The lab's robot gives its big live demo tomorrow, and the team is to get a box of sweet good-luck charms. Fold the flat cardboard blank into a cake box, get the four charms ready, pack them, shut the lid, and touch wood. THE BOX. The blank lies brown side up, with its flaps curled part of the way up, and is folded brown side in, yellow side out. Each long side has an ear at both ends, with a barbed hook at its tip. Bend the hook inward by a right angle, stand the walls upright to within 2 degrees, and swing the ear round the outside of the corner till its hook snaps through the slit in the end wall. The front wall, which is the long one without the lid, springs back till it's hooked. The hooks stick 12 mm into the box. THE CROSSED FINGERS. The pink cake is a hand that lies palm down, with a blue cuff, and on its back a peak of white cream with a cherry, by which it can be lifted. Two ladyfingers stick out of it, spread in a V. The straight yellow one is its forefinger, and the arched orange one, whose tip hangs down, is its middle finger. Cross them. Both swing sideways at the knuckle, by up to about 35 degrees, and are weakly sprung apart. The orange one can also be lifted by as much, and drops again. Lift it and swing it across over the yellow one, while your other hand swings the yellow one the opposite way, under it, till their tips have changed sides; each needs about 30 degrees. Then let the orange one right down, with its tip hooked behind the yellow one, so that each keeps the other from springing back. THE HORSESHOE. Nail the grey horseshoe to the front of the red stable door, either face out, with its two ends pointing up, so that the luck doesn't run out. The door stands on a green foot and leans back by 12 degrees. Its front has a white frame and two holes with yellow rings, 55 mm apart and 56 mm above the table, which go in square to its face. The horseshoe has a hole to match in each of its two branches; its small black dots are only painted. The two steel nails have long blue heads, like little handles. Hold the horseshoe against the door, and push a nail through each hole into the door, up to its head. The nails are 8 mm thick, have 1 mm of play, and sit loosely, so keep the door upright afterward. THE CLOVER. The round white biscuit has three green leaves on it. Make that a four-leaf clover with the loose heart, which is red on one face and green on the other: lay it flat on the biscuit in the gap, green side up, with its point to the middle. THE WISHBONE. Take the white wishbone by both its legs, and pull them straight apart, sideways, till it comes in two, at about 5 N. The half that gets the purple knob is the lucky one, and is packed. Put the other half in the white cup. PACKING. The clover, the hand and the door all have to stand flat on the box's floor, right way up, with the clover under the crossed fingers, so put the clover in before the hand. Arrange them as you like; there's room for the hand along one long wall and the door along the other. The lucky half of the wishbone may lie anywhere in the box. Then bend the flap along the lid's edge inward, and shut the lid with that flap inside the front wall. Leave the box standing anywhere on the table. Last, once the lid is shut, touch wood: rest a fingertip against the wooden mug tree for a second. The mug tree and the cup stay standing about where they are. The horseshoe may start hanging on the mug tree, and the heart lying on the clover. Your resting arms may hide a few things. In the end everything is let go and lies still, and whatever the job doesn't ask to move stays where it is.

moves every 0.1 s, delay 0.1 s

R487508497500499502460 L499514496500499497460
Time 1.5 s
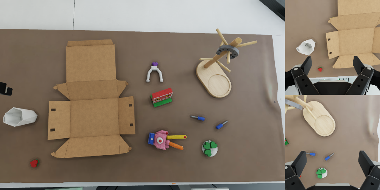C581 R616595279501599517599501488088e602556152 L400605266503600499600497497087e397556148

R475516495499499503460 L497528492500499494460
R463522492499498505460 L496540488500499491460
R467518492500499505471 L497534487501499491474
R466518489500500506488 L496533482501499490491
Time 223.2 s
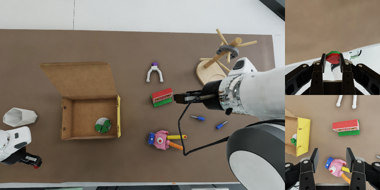C581 R534623265460591511591538519050e598554144 L392667200509585448597481486032e396555128

R484503475508495517500 L551477517491488483490
R485503475508495516500 L548476516492489484490
R486503475508495517500 L548475517492488484490
R486503475508495517500 L550473517492488483490
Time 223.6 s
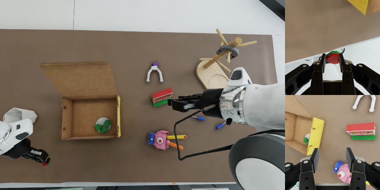C581 R527623262445582514582550527050e600554140 L404662204526579444595468498032e395555135

R488503476507496516500 L547474516492488483490
R488504476507496516500 L548473517492489483490
R487504475508496517500 L549472517492488483490
R489504476507496516500 L546473517492489483490
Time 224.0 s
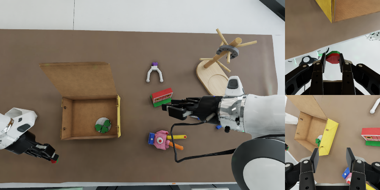C581 R521623258431571515571561535050e603553137 L416656208542571443589456511032e395555140

R490505476507497515500 L547472517492489483490
R489504475507497516500 L548471518492488483490
R490504476507497515500 L545472517493489483490
R490505475507497515500 L546471517492489483490
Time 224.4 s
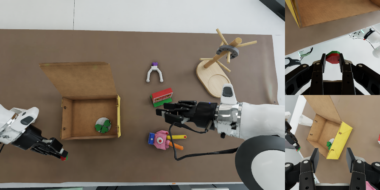C581 R515623255420557516558570542050e604553137 L428651212557560444581446524032e395556144

R490505476507496515500 L547469518492488483490
R491505476506497515500 L544470517493489483490
R490506475505496515500 L544470518493489483490
R489506474505495516500 L546468518493488483490
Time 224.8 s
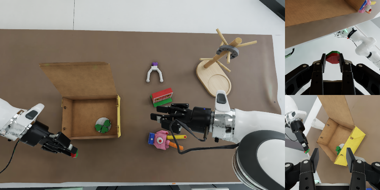C581 R510623252411543516545574550050e605553137 L440645215570548447570438536032e395556147

R490506475505495515500 L543469517493489484490
R489508476505495515500 L544469517493489483490
R487510477504495515500 L546469516492489482490
R487512479504496514500 L543471515493489483490
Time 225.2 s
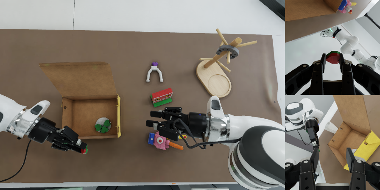C581 R505621247404526513529577558050e606554138 L451638220581535453557433547032e396556149

R486514481504496514500 L544472514492489483490
R486515481504496515500 L545471514492488483490
R487515481504496514500 L542472514493488484490
R486516481504496514500 L543473515493487484490
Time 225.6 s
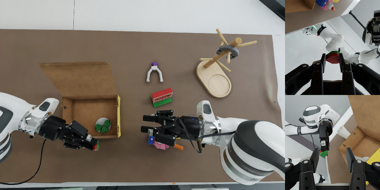C581 R500620243401509509513576564050e603554141 L464631224589519459542430558032e396557150

R486515482503496513500 L541474516494487485490
R487515482503496512500 L539475516494487486490
R491515485502497509500 L529481512496490489490
R490514485502497510500 L518486509497493492490
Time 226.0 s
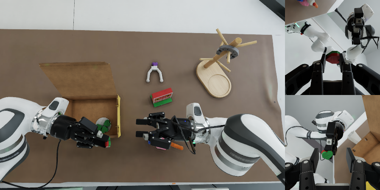C581 R495621239400494504498573568050e598555147 L475626228594506467527430566032e398557151

R488512484503497512500 L509489507499495495490
R487512483503497512500 L505491507499495496490
R491515487501498508500 L504491507500495496490
R492515488501498506500 L504491507500495496490
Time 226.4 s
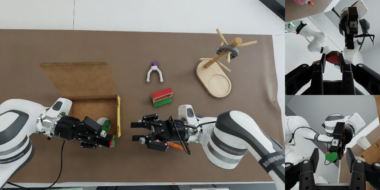C581 R492621236402481499486569571050e592556152 L477625228595503469525430567032e398557151

R493512490501499505500 L504491506500496496490
R492509490501499506500 L504491506500496496490
R491509490501498506500 L504491506500496496490
R490510489501498505500 L504491506500496496490
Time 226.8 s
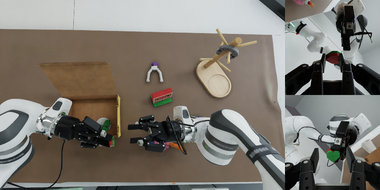C581 R490621234404473497479565573050e588558155 L477625228595503469525430567032e398557151

R489512490501498505500 L504491506500496496490
R490512492500498503500 L503493504500497497490
R492512493 L502495502500498498490
R495511494 L501497500
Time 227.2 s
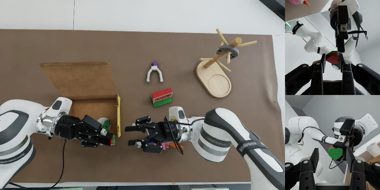C581 R488622233406467494474562574050e585559158 L478623229596501471521430568032e398557151

R497509495 L500498500
R498508494 L500498500
R498508494 L500498500
R498508494 L500498500
R498508494 L500498500
R498509494 L500498500
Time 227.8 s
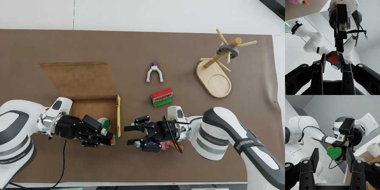C581 R487622233406467493473562574050e583560159 L478623230596500471520430568032e398557151

R498508494
R500508495
R501506496
R502505497
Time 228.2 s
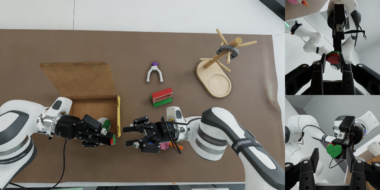C581 R486623232406467492473562573050e583560159 L478623230596500472520430568032e398557151

R502505497
R502505497
R502505497
R502505497
R501504498
R501502498
